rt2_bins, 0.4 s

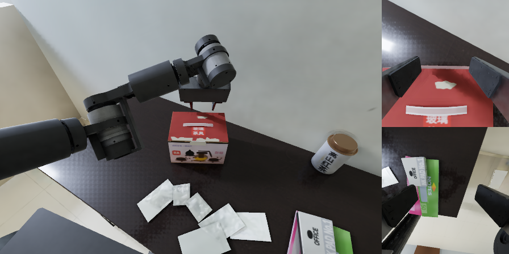R 369 -400 205, 3 3 -100, 0 -100 -3, 86. L 667 165 162, 39 12 -91, 30 -95 0, 73. Base. Head 19 47. Camera 146 26 612, 65 23 -73, 33 -94 0

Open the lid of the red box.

0 128 128 128 128 128 128 0 132 128 126 127 126 127 43 128 128 128 128 128
